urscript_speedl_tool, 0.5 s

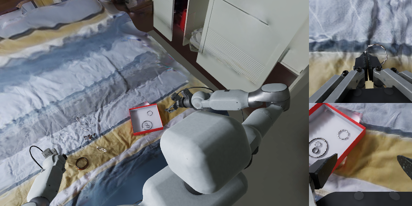R 101 1100 734, -47 79 39, 64 0 77, 100. L -583 1205 395, -31 88 35, 74 0 67, 2. Camera 1228, 0 82 57, 100 0 0

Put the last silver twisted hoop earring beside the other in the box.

speedl(in_tool([-0.005, 0.009, -0.010, 0.00, 0.00, 0.00]), a=5) # right
rq_move(0) # right
speedl(in_tool([0.000, 0.000, 0.000, 0.00, 0.00, 0.00]), a=5) # left
rq_move(255) # left
